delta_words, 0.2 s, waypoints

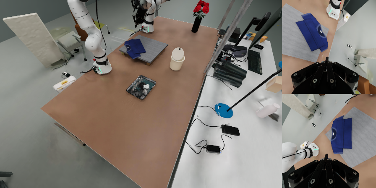R -56 471 1143, -43 90 9, 87 39 31, 0. L -86 474 1535, -42 89 -15, -90 -39 21, 0. Camera 862, -1 81 59, 100 2 0

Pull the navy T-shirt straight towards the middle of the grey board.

R down 3 away 1 tipaway 0 open 35 L down 3 away 1 tipaway 0 open 35
